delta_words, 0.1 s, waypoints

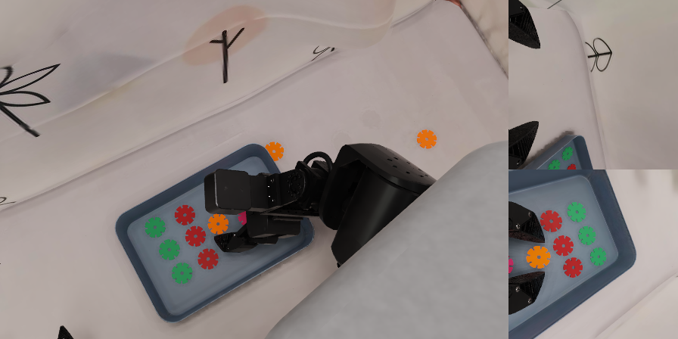R -53 865 136, -56 83 -3, -5 0 100, 38. L -299 783 -18, -13 58 80, 99 0 16, 92. Camera 880, 0 97 25, 100 0 0

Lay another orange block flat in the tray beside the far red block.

R right 7 up 28 away 3 tipaway 0 open 1
